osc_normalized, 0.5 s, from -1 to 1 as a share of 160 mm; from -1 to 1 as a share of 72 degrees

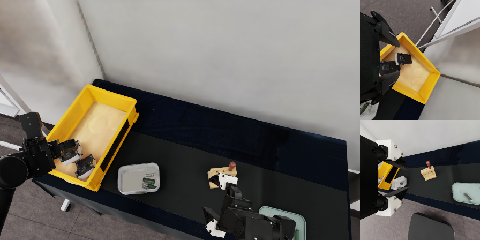R 438 8 228, 40 37 -84, -90 -3 -44, 83. L 442 570 221, 47 37 -81, 62 -79 0, 82. Camera 179 20 1058, 51 17 -84, 31 -95 0

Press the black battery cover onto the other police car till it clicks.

done
